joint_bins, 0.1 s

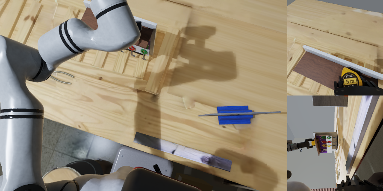R joints -42 107 -147 -56 -14 -74 85, 82 -32 27, 69 72 -6, -3 -4 -100, 17. L joints -77 -73 110 78 122 104 111, 492 211 251, 47 17 -87, 35 -94 1, 49. Camera 173 51 794, 21 7 -97, 32 -95 0

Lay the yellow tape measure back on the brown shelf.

128 128 128 128 128 128 128 71 129 127 129 129 129 127 127 117
